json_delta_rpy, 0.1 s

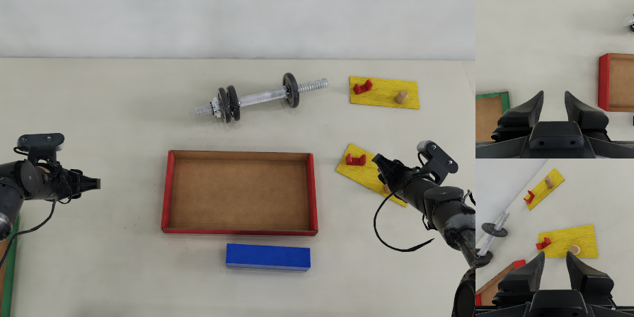R 355 -344 98, 60 3 -80, -50 -77 -40, 40. L 300 338 142, 35 0 -94, 1 -100 1, 39. Camera 11 0 909, 42 0 -91, 2 -100 1

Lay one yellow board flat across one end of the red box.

{"right": {"position": {"x": 0.8, "y": -4.2, "z": -0.6}, "rotation": {"roll": -2.7, "pitch": 0.8, "yaw": 8.2}, "grip": 0.44}}
